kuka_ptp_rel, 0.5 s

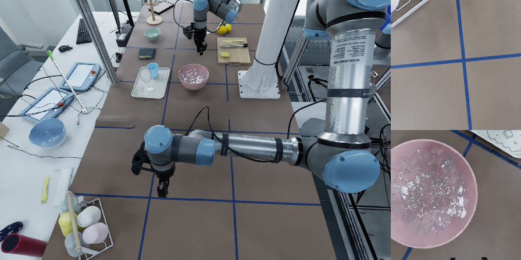R joints 31 -49 109 -110 111 38, 392 -95 187, 0 0 -100, 48 -88 0, 34. L joints -89 -89 -95 -92 -136 0, 494 806 232, 3 1 -100, -8 -100 -1, 88. Camera 366 1113 1017, 3 -58 -82, -100 -4 -1

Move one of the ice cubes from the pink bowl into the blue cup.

R: PTP_REL {A1 -1.99, A2 4.35, A3 -5.08, A4 1.44, A5 -0.66, A6 18.80}
R: GRIP(33.8)
